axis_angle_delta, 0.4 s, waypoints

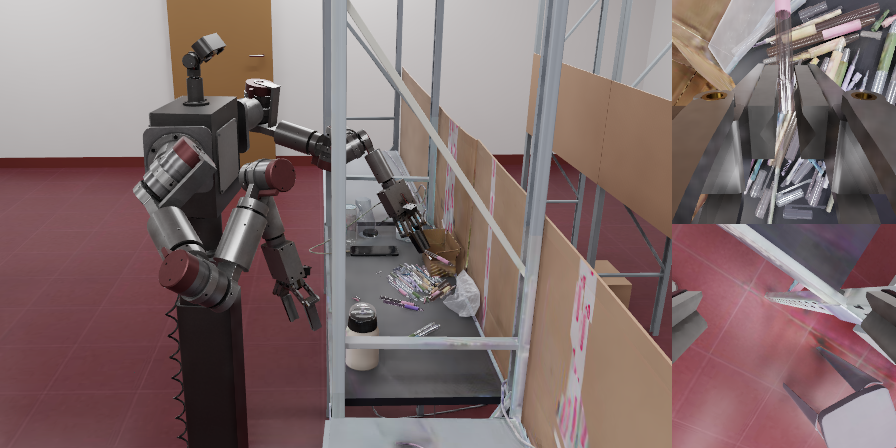R 313 -471 136, 30 -1 -95, 63 -75 21, 82. L 574 61 122, 50 -12 -86, -65 -71 -28, 9. Camera 519 -1775 855, -10 93 -34, 99 11 0

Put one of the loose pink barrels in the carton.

right position: 0.0 0.0 0.0; rotation: 0.36 -0.14 0.92 0.1
left position: 4.3 13.2 6.8; rotation: 0.30 0.29 -0.91 26.6; gripper: 0.0
